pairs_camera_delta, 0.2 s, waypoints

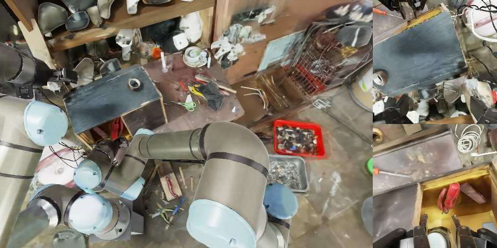R -294 58 908, -6 -29 96, -99 11 -3, 36. L -395 -134 688, -2 -1 100, -100 7 -2, 88. Camera 954, -2 -48 -88

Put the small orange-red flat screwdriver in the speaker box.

R: position x=+5 y=+3 z=-11 rotation rx=+0.1 ry=-0.1 rz=+0.1 grip=-1 | L: position x=+0 y=+0 z=+0 grip=+1
